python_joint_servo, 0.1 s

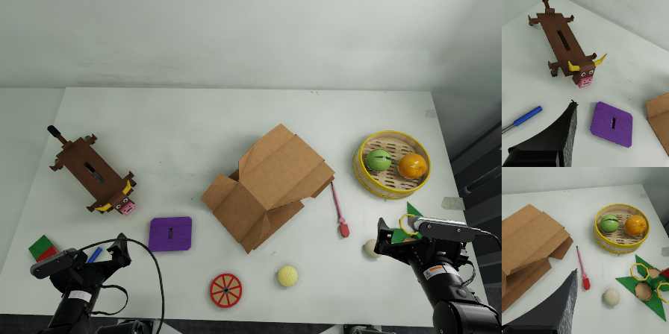R joints -5 46 -63 0 62 0, 221 -321 329, 76 -7 -64, -10 -99 -1, 100. L joints 11 26 -37 -2 49 -18, 184 325 244, 81 13 -57, 33 -90 27, 100. Camera 62 -21 943, 42 2 -91, 2 -100 -2
right.servo_j([-0.091, 0.798, -1.101, -0.002, 1.082, 0.009])
right.gripper.move(0.100)
left.servo_j([0.185, 0.452, -0.646, -0.030, 0.861, -0.310])
left.gripper.move(0.100)

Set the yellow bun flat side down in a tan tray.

right.servo_j([-0.102, 0.844, -1.158, 0.010, 1.125, -0.011])
left.servo_j([0.228, 0.551, -0.757, 0.004, 0.926, -0.398])
